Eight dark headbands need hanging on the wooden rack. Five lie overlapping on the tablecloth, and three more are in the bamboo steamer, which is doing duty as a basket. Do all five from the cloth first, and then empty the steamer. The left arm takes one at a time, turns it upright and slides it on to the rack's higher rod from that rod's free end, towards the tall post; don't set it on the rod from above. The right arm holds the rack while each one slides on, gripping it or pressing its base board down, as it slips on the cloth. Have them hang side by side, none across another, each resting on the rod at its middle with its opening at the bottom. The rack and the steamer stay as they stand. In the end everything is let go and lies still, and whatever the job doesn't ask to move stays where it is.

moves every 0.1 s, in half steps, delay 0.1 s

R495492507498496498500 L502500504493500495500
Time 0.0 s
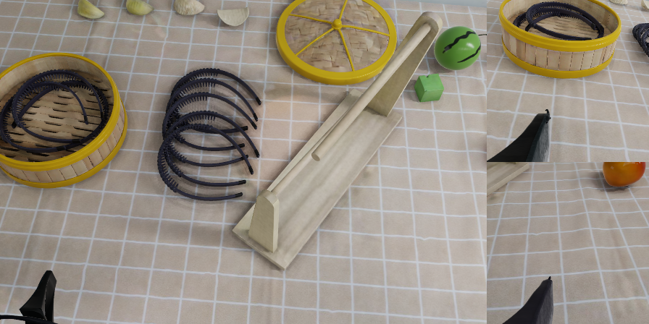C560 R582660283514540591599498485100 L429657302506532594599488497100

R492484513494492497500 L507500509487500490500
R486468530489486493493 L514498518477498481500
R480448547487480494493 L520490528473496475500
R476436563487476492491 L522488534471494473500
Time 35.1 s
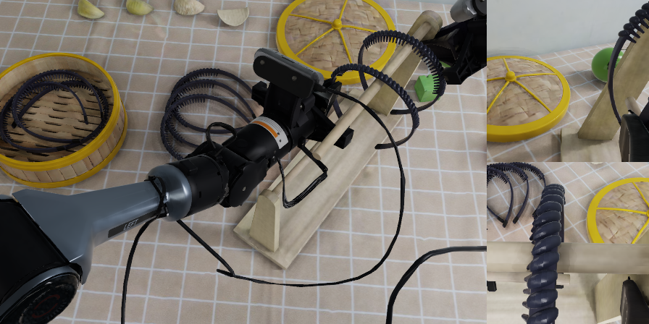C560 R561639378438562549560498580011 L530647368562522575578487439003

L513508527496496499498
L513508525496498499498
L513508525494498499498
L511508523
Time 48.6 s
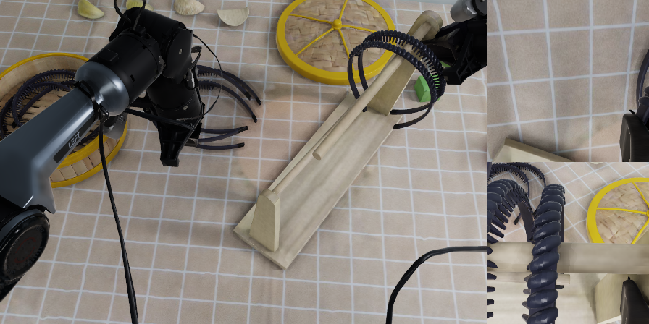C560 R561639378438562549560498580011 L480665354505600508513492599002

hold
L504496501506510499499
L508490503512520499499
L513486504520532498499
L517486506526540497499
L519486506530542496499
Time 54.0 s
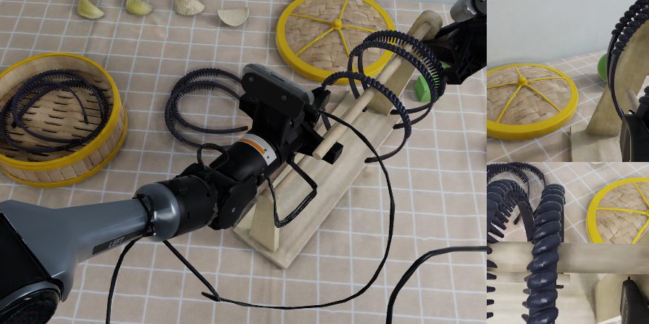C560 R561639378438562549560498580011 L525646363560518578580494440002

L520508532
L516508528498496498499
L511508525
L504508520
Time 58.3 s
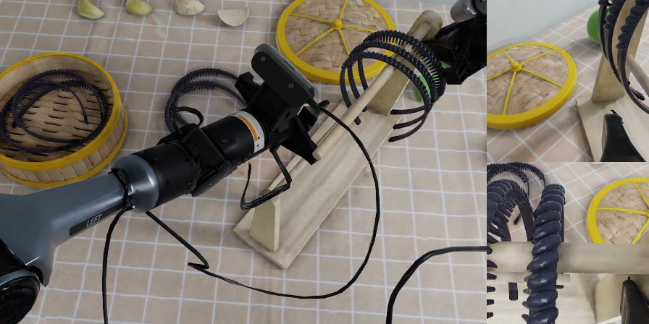C560 R561639378438562549560498580011 L524648363565536567568513427024

L425518467471478497500
L431520476465472490500
L437520482462468485500
L444518491462468483500
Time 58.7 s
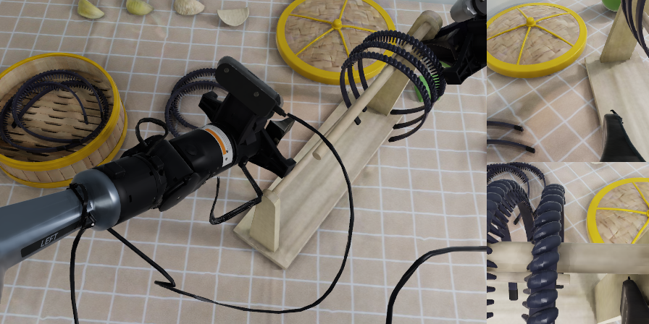C560 R561639378438562549560498580011 L511651357558547567575504434024

L451518494464468482500
L455518497463466480500
L458518499463466480500
L462518501463466480500
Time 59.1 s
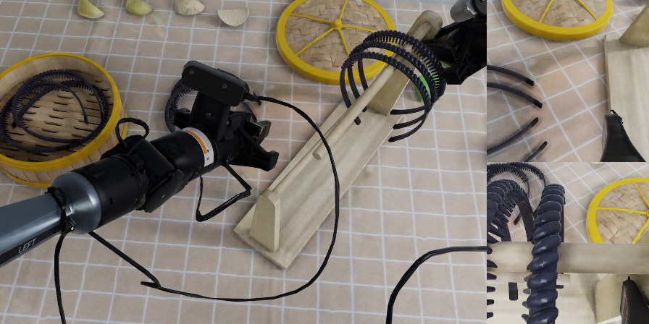C560 R561639378438562549560498580011 L503653356550554567585485449024

L464518502464466482500
L466516504464466482500
L469512508466466482500
L473508511466466482500
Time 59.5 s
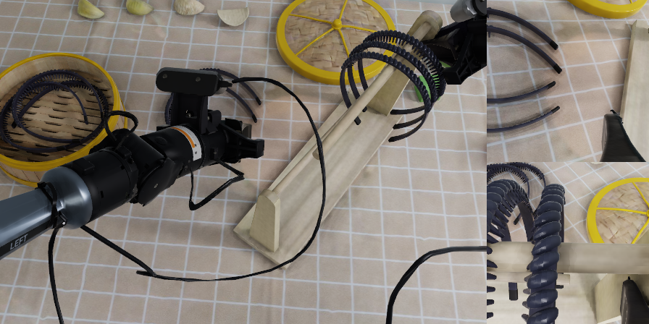C560 R561639378438562549560498580011 L497657356544563565590471467024

L475508513466466482500
L475512513466466482500
L475518513464466484500
L477522513464464486500
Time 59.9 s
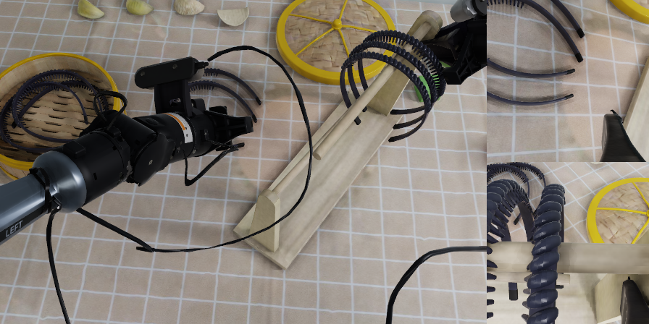C560 R561639378438562549560498580011 L492658357537571560591458493024

L479520513464464486500
L479520513464464488500
L477520513464466488500
L479520513464464488500
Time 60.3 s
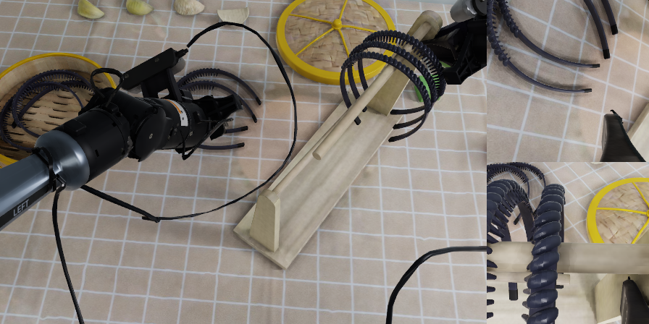C560 R561639378438562549560498580011 L488661359531579553586453519024

L479520513465464490500
L481520512465464490500
L481520510463464490500
L481520510463464492500
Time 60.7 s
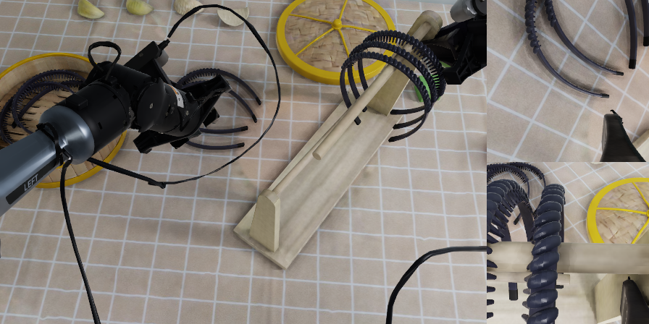C560 R561639378438562549560498580011 L484663362525586544578455544024

L481520508463464492500
L481520508465464492500
L481520508465464494500
L483520506463464494500
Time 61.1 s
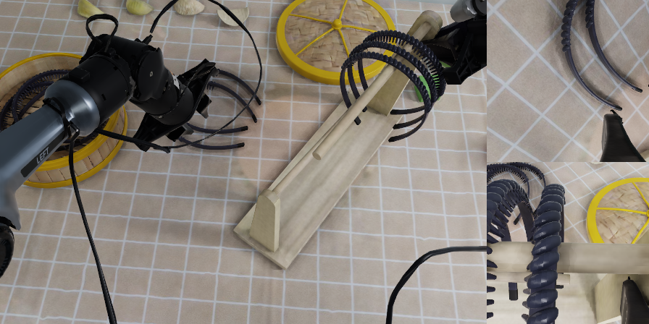C560 R561639378438562549560498580011 L481665363521592533567462563024

L483518506463464494500
L488514501473474495500
L490514499477478497500
L492512499477480497500
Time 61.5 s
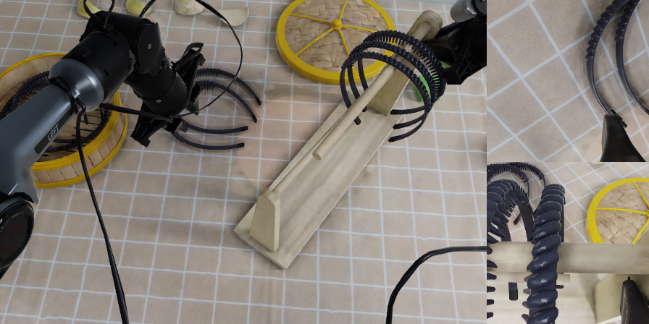C560 R561639378438562549560498580011 L477668365517596520552474581024

L492512501477480497500
L492512499477478497500
L492512499478478499500
L494510499482482498500
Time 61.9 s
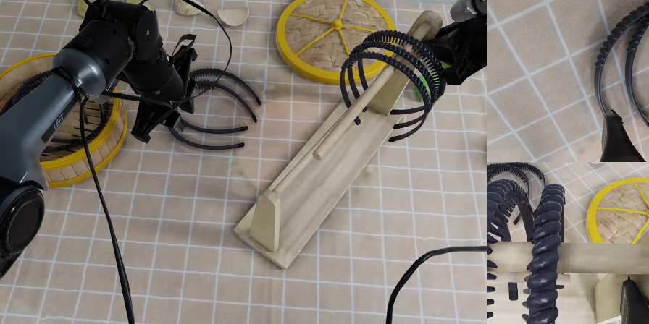C560 R561639378438562549560498580011 L476669367516598513542481589024

L496510497484486498500
L500506496488492497500
L501504496492496497500
L503504494494498499500
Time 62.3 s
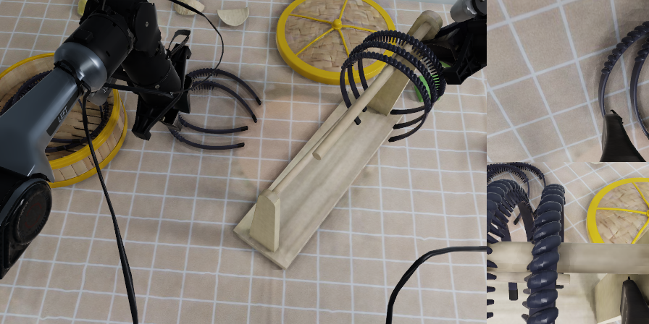C560 R561639378438562549560498580011 L475670367515598508536487592024

L503504496
L503504496
L503502496
L504502498
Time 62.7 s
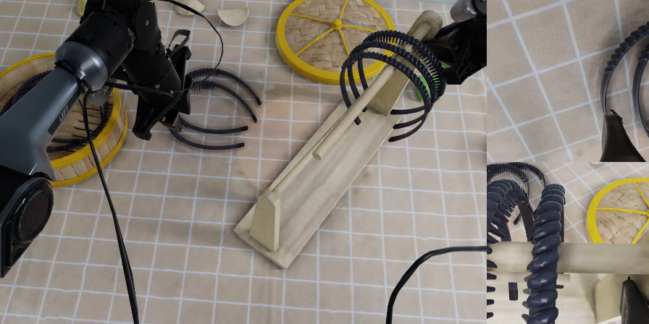C560 R561639378438562549560498580011 L475670367516599507535488593024

L502500498
hold
hold
L510526499494496501500
L520554500488492501500
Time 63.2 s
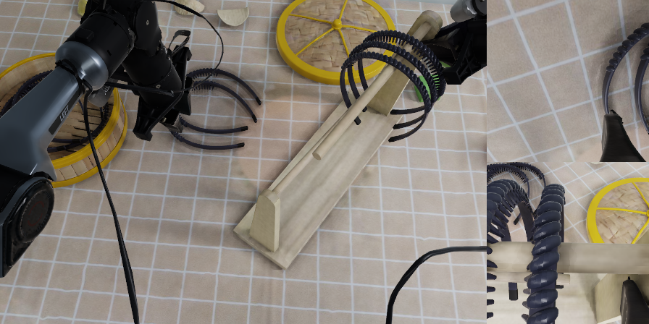C560 R561639378438562549560498580011 L475670366516599506535489593024

L522570499486490502500
L524572497486492504500
L520556498490496503500
L516542500494498503500
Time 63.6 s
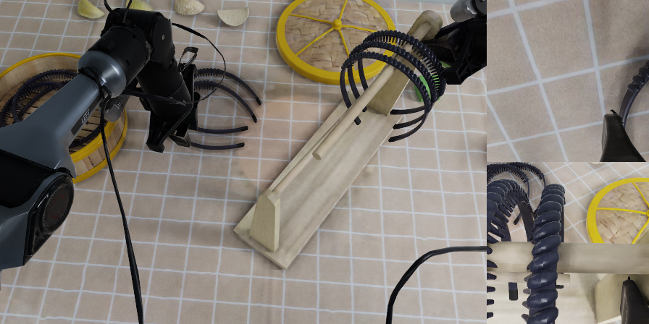C560 R561639378438562549560498580011 L477681366514599499530497595024

L512528501
L510522501
L508516503
L506512503
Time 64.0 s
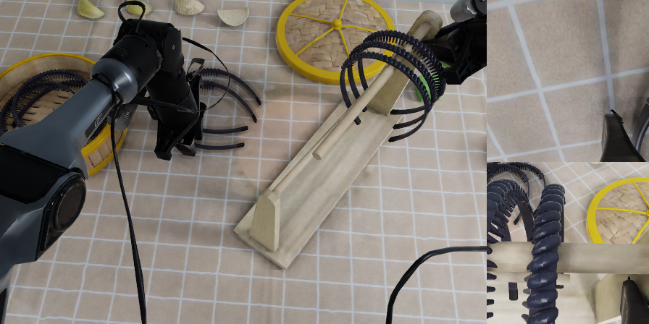C560 R561639378438562549560498580011 L479686366513599496529501596024

L504512501
L504510501
L504508500
L504508498
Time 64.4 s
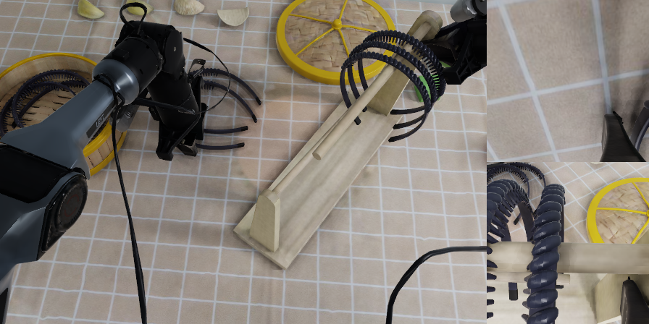C560 R561639378438562549560498580011 L479687366513599496529500596024

L504508498500502500476
L504508498500502500476
L504508498500502500490
L504506498
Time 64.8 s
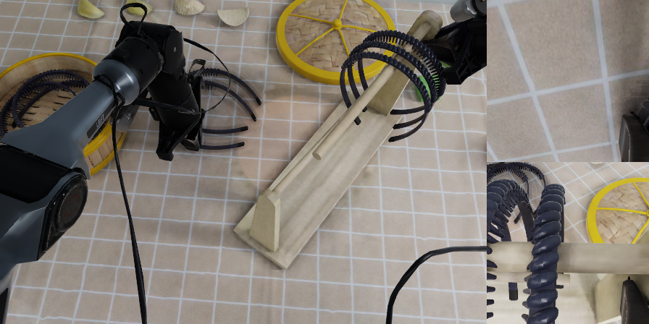C560 R561639378438562549560498580011 L479687366513599496529500596003

L504506498
L504506498
L502492498
L502478498502500500498
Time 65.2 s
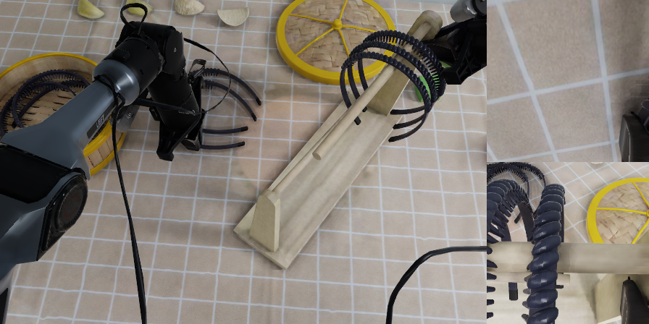C560 R561639378438562549560498580011 L479687366513599497529499596003

L500464496
L498450498504498498498
L493426495508498497498
L491410489510498497498
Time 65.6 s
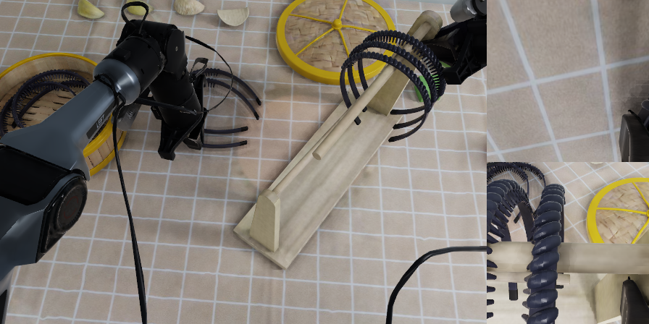C560 R561639378438562549560498580011 L480685366514599498529498596003

L488408485510496497498
L488414483510496497498
L488430485508498497498
L488444485506498497498
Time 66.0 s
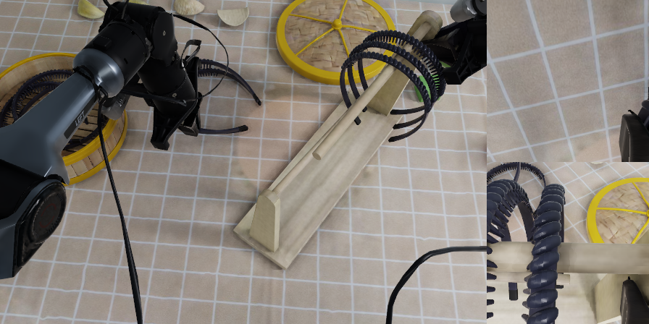C560 R561639378438562549560498580011 L480674364516599503528492596003

L489462491
L491474495
L492480499
L492482499
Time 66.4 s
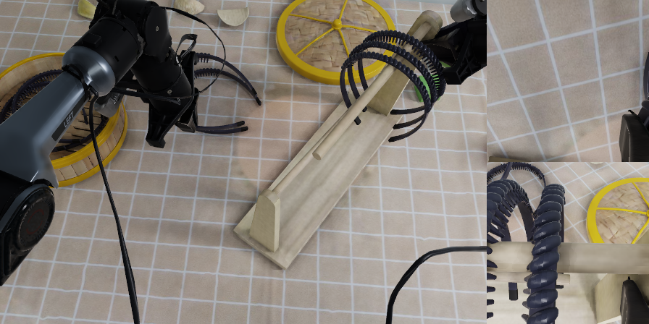C560 R561639378438562549560498580011 L479669363517598505528490595003

L492482499
L494484499
L496490499
L498494500
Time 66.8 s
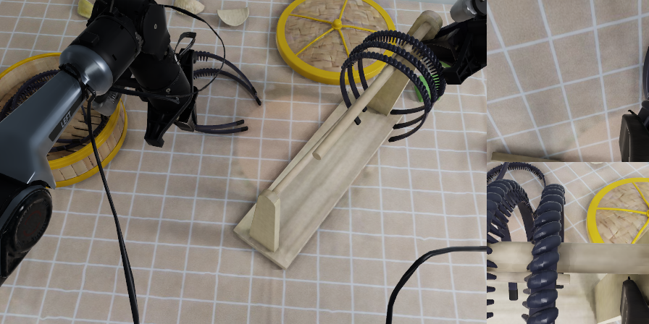C560 R561639378438562549560498580011 L479667362517598506528490595003

L498496502
hold
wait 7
L506494501508508499498
L510488501516518498498
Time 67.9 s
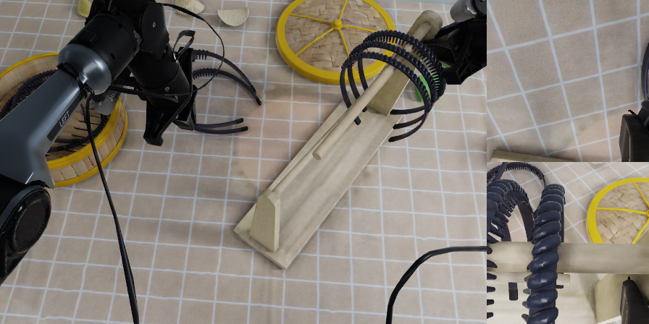C560 R561639378438562549560498580011 L479666362517598506528490595003

L516482500524528499498
L522480501532534498498
L528478501534536500498
L528478501536538500498
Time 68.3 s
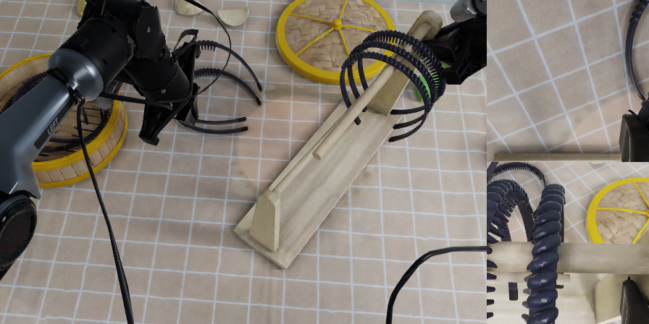C560 R561639378438562549560498580011 L480663362521597515539478589003

L526476499536538502498
L524476497536538502498
L524474497539536503498
L522474495539536503498
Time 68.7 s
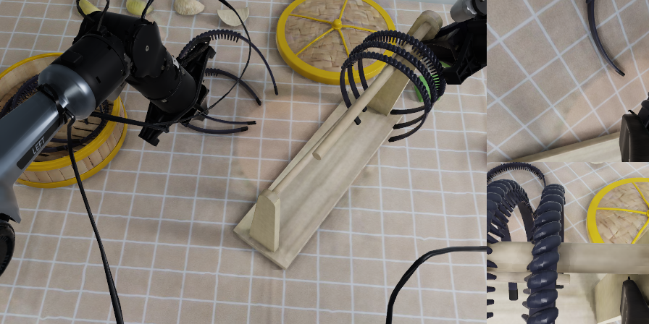C560 R561639378438562549560498580011 L484658362526592529555462574003

L521472493539536505498
L519472494539536507498
L519470492541534507498
L519468490541534507498
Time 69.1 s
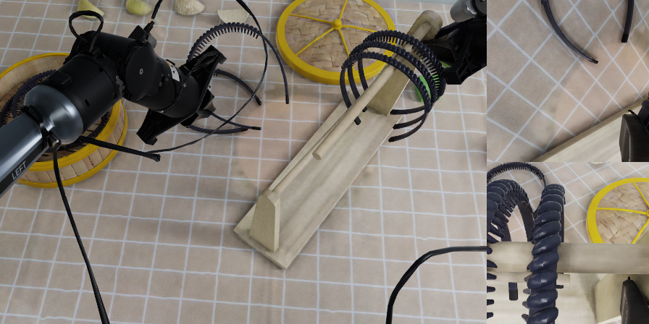C560 R561639378438562549560498580011 L486654361531586540565451557003

L517466488543532509498
L515466488543532509498
L512466484544530511498
L510466483544530511498
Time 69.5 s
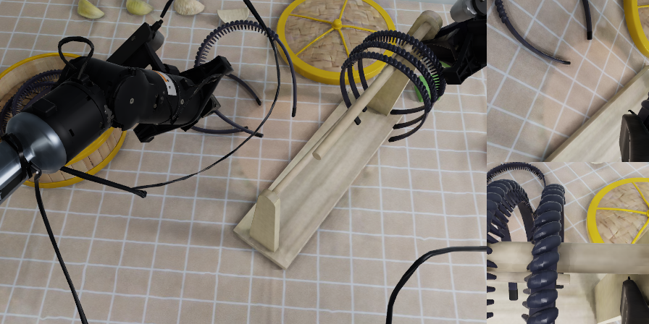C560 R561639378438562549560498580011 L488648359537576553576442531003

L508464481544530513498
L506464479546528513498
L505464475546526513498
L503464473546526513498
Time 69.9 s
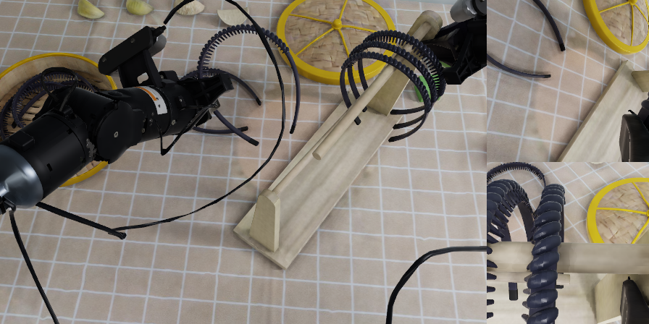C560 R561639378438562549560498580011 L488642355542565563581442506003

L500464470546526514498
L498466468546524516498
L502468464546522514498
L501468462546522514498
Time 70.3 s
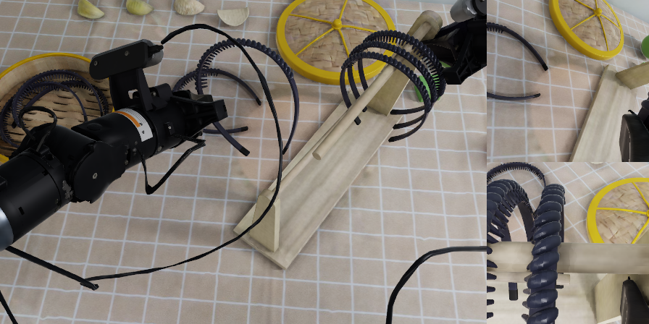C560 R561639378438562549560498580011 L488637351546554571584449485003

L505470459548522514498
L507472457548522514498
L517476456548522514498
L521478455548522514498
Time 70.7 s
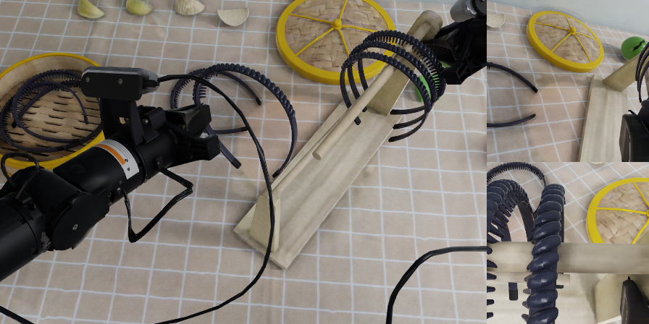C560 R561639378438562549560498580011 L487631344552538577584463461003

L532484464542518511498
L537488473537514508498
L541500489529508507498
L541512503523502507498
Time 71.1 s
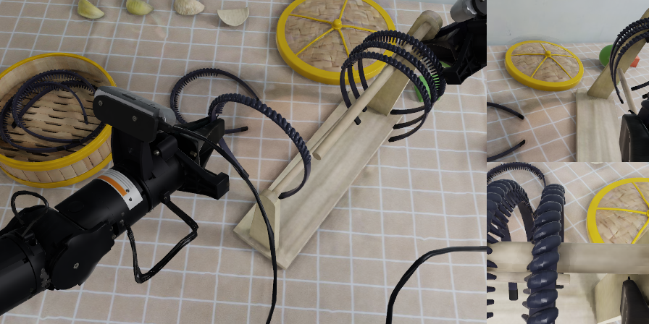C560 R561639378438562549560498580011 L492629338558526577581477447003

L538532517517498508498
L535544526513498506498
L534548530511498505498
L534546530510498503498
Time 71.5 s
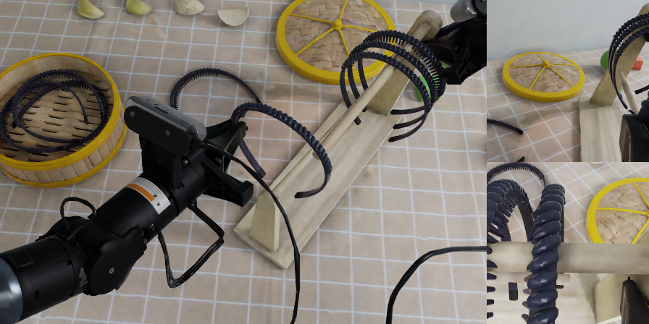C560 R561639378438562549560498580011 L498633341557520579582486445003

L541538525510502503498
L547532522510502501498
L555524519508504501498
L559520521506504503498
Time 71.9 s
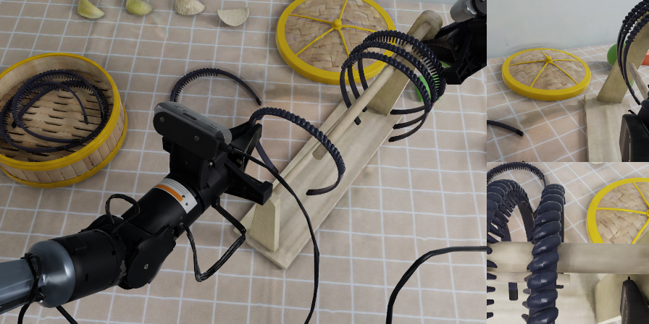C560 R561639378438562549560498580011 L504641346556519580583490445003

L559516525504504503498
L558518531502502504498
L555518542
L554520550
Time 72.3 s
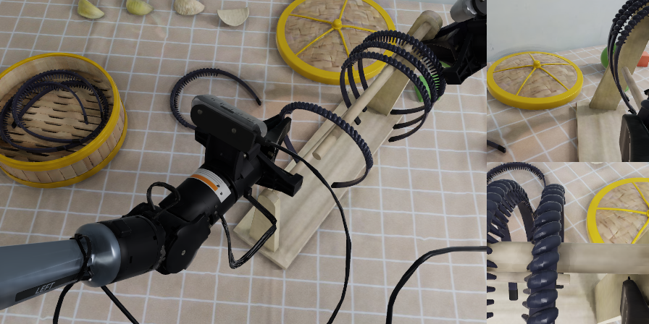C560 R561639378438562549560498580011 L513643351557519580582491443003

L553516556502500498498
L547512555
L536508544502498498498
L531508537
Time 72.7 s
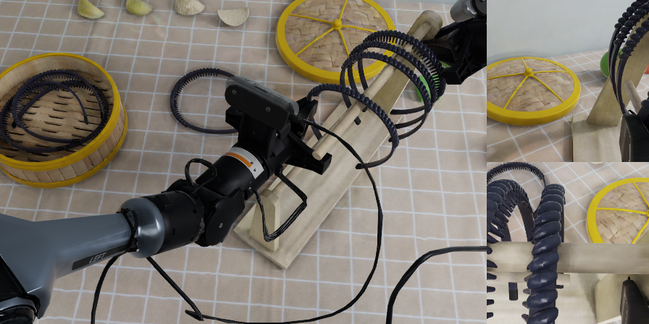C560 R561639378438562549560498580011 L522645359558518580582491443003

L526508529500500498498
L521510526
L517510522498500498498
L516508518
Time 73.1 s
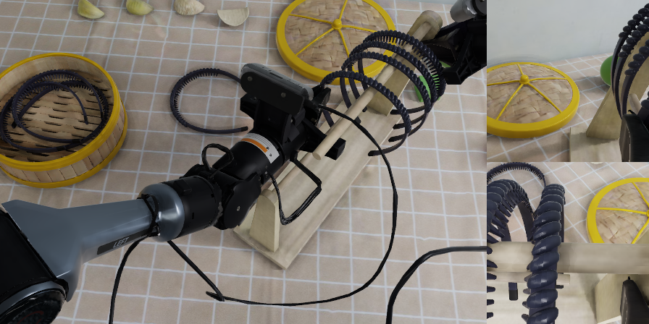C560 R561639378438562549560498580011 L526646364558518580582489443003

L512508513
L513508510
L514508512498500500498
L516508512
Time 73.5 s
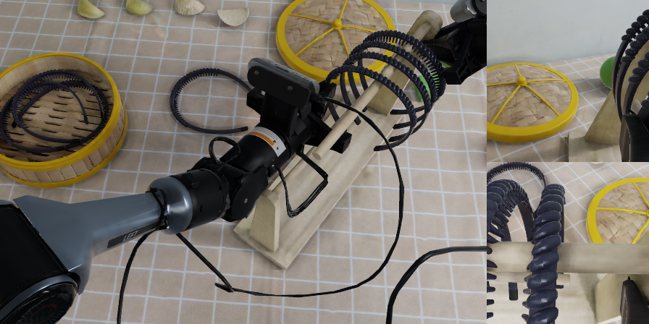C560 R561639378438562549560498580011 L528646366558518579581488443003

L511508511
L507508507
L502508504
L500506504
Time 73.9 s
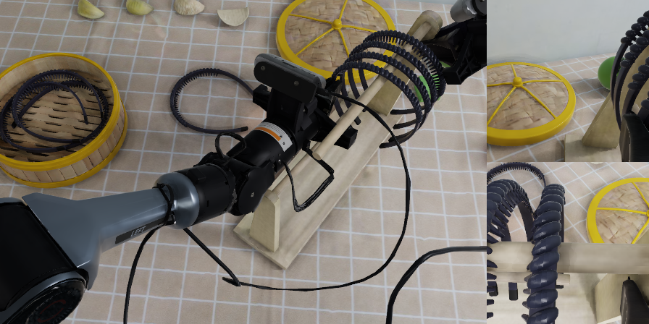C560 R561639378438562549560498580011 L530646367558519579581487443003

L500506502
L500506502
L500506502
hold
hold
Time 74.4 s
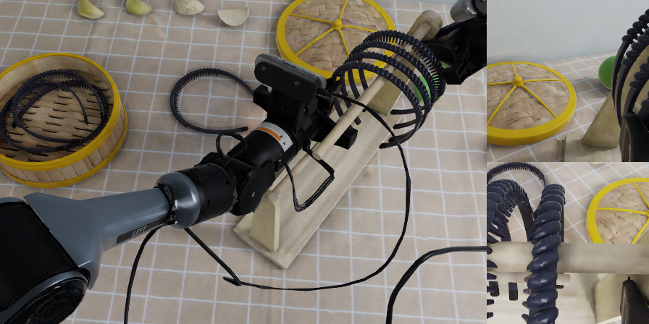C560 R561639378438562549560498580011 L530647367558519579581487443003

hold
hold
hold
L500502500498500500522
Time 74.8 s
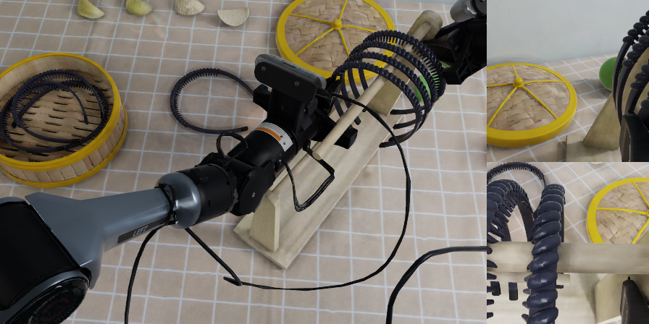C560 R561639378438562549560498580011 L530647368558518579581488443003

L500502500498500500522
L500502500498500500515
hold
hold
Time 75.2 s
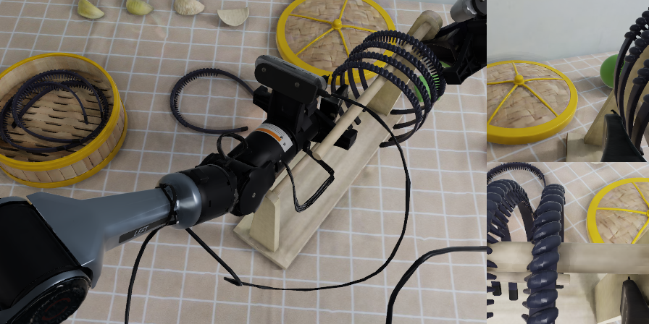C560 R561639378438562549560498580011 L530648368558519579582488443024

L500496500
L500496500
L498496496500504504500
L495496493501508512500
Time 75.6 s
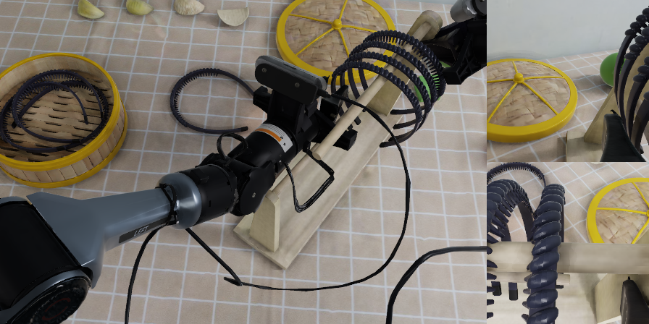C560 R561639378438562549560498580011 L530648368558520579582488443024

L490496483503514522500
L487496473506522532500
L468498470507522539500
L452502470510522545500
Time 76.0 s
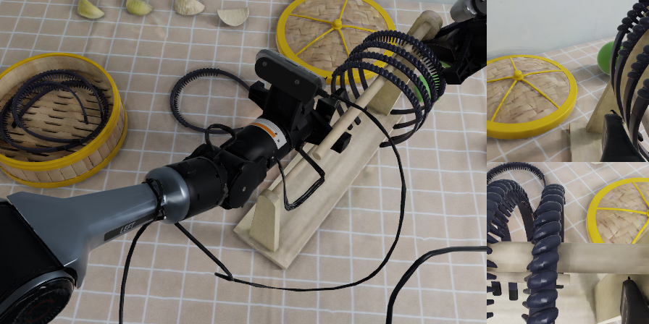C560 R561639378438562549560498580011 L528647366560525576579494439024

L432508472504510530500
L420512472498500514500
L418514472492492503500
L419518478485484492500
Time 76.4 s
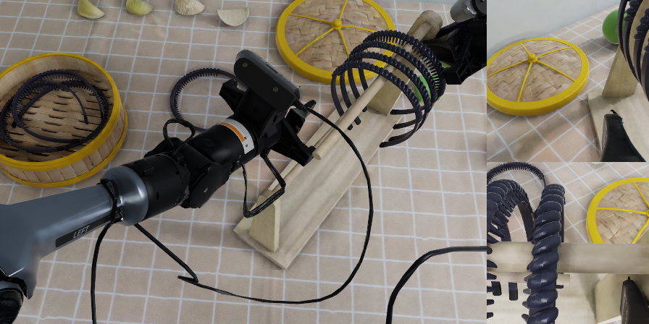C560 R561639378438562549560498580011 L517648362560535572575509434024

L421516481480478482500
L428518489475474477500
L433518496471472475500
L442518503467472476500
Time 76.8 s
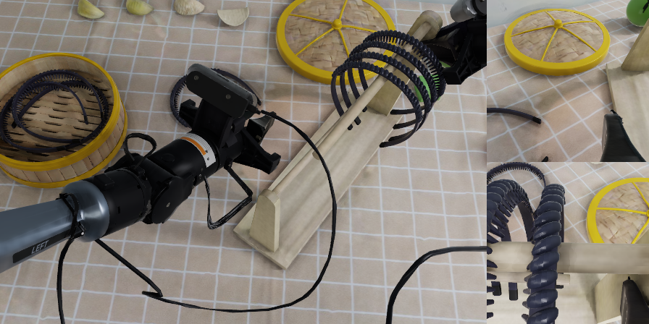C560 R561639378438562549560498580011 L504651359554540575582496443024

L448518506465474478500
L453520508463474480500
L457520509462474483500
L464516515464474486500
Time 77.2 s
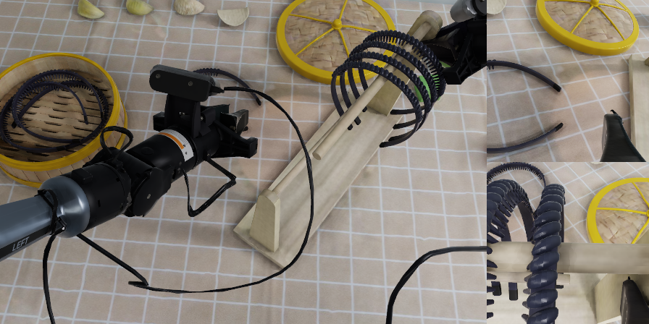C560 R561639378438562549560498580011 L495655361546549574589475461024

L468510518464474488500
L470510520465474490500
L472518520463472490500
L472524518461470493500
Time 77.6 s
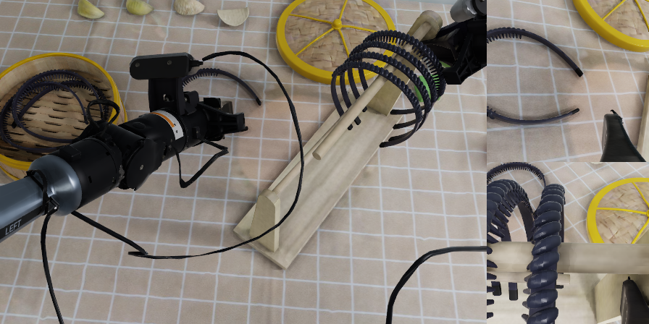C560 R561639378438562549560498580011 L490656364539560570591463481024

L472524518461470497500
L472524520464470498500
L474524519464468498500
L474524517464468500500
